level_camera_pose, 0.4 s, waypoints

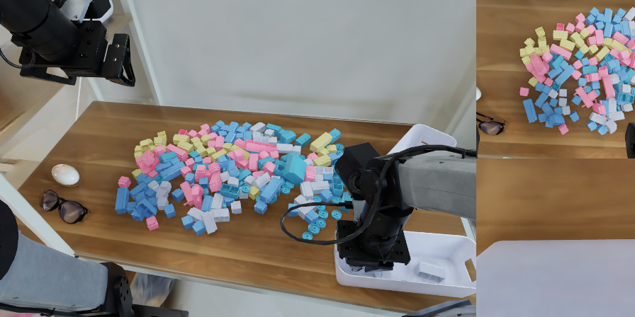R 187 539 233, 1 100 -3, 99 -1 -14, 18. L -231 244 414, 7 88 47, 99 0 -14, 98. Camera 559, -4 73 68, 100 6 0
R547635308501600497599499486018 L442561353507588547599500486098

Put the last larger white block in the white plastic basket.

R547634308501600498599499486007
